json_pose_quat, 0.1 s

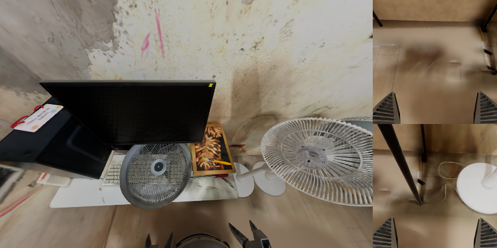R 432 -234 -183, 50 0 -87, 0 -100 0, 119. L 422 238 -181, 49 1 -87, -2 -100 -2, 119. Base. Camera 581 109 665, 58 -7 -81, -7 -100 3
{"right": {"position": [0.432, -0.234, -0.183], "rotation": [0.000, -0.967, -0.002, -0.257], "gripper": 0.119}, "left": {"position": [0.422, 0.238, -0.181], "rotation": [0.008, -0.968, 0.012, -0.251], "gripper": 0.119}, "base": [0.000, 0.000, 0.000]}

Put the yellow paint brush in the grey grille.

{"base": [0.010, 0.001, 0.002]}
